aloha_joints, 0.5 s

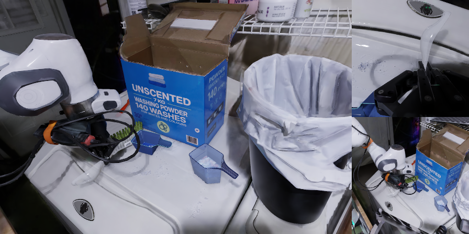R joints -3 -12 -6 -160 -2 150 -24, 376 -59 23, 0 0 -100, -30 95 0, 10. Camera 195 -501 443, 62 54 -57, 61 -79 -8
[-0.060, -0.202, -0.108, -2.788, -0.043, 2.612, -0.419, 0.11]

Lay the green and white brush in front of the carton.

[-0.058, -0.251, -0.103, -2.802, -0.049, 2.574, -0.409, 0.00]
